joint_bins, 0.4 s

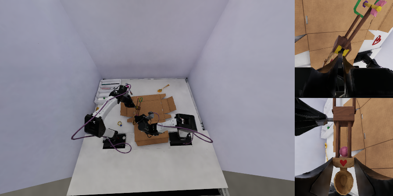R joints 85 97 42 25 58 85, 161 89 128, 89 38 -26, 1 -57 -82, 40. L joints -21 83 67 -51 22 -46, 254 118 171, 22 -48 -85, 30 -80 52, 8. Camera -167 16 957, 54 -3 -84, -3 -100 1

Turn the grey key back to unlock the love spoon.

128 128 128 129 128 128 0 127 125 125 137 135 170 0
